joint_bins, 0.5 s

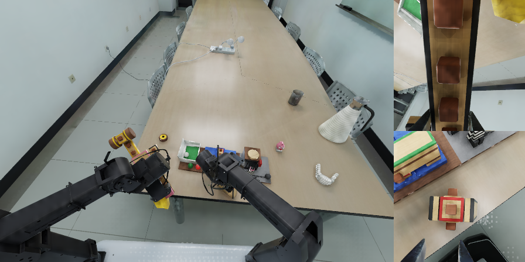R joints 38 86 76 -73 29 79, 271 -199 157, 37 -32 -87, -67 -74 -1, 26. L joints -57 85 92 -71 -37 98, 264 92 260, 67 2 -74, -42 84 -35, 31. Camera -64 -69 820, 67 0 -74, 2 -100 2

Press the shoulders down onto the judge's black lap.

128 128 128 129 128 128 73 128 128 128 128 128 128 0
